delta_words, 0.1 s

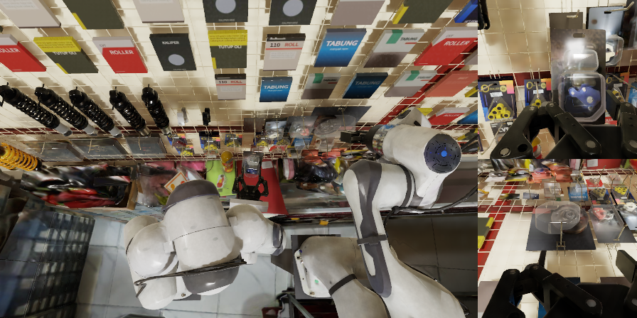R 353 772 321, -1 88 48, -100 0 0, 88. L 39 1065 287, 7 11 99, 100 5 -8, 62. Camera 1640, -1 95 30, 100 1 0

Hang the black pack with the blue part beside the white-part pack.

R open 1 L right 8 up 8 away 5 tipaway 6 cw 1 tipright 3 close 40
